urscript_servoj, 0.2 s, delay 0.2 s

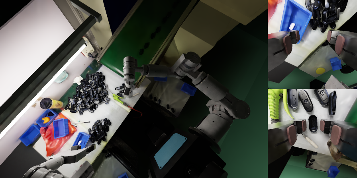R joints -1 93 20 -47 74 100 18, 547 -98 11, 4 2 -100, 45 -89 0, 56. L joints -150 -72 113 -105 -69 149 -23, 440 453 113, -8 0 -100, -63 -77 5, 102. Camera 383 5 1037, 14 -15 -98, -70 -72 1
servoj([-0.0243, 1.6190, 0.3418, -0.8116, 1.2974, 1.7519, 0.3128]) # right
rq_move(114) # right
servoj([-2.6173, -1.2602, 1.9780, -1.8343, -1.2048, 2.6008, -0.3951]) # left
rq_move(0) # left

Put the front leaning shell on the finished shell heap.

servoj([-0.0241, 1.6193, 0.3415, -0.8116, 1.2975, 1.7517, 0.3222]) # right
rq_move(186) # right
